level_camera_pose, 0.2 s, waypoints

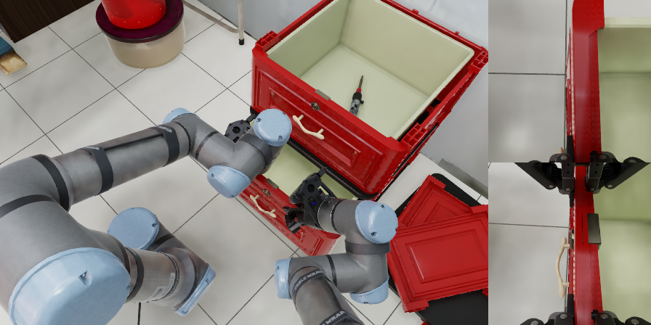R 118 912 399, -43 79 44, 67 -4 74, 15. L 16 911 496, -13 97 18, 68 -4 73, 15. Camera 1119, 0 86 51, 100 0 0
R529728350457579544567496574015 L504728374487597518568496573015

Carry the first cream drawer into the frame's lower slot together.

R530727351457579545568495574000 L505728375487597518568496573000
